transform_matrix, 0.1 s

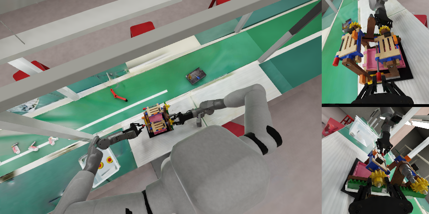R 256 -64 81, 13 99 0, 71 -9 70, 29. L 314 136 100, 5 -89 -46, -94 11 -32, 12. Camera 129 95 1014, 26 -13 -96, -45 -89 0
right matrix: -0.698 0.705 0.126 0.256 0.086 -0.093 0.992 -0.064 0.711 0.703 0.004 0.081; gripper: 0.029
left matrix: -0.331 -0.942 0.047 0.314 -0.447 0.113 -0.887 0.136 0.831 -0.315 -0.458 0.100; gripper: 0.012

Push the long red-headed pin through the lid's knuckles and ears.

right matrix: -0.697 0.706 0.126 0.256 0.086 -0.092 0.992 -0.064 0.712 0.702 0.004 0.081
left matrix: -0.337 -0.940 0.049 0.313 -0.438 0.111 -0.892 0.128 0.833 -0.322 -0.449 0.101; gripper: 0.008
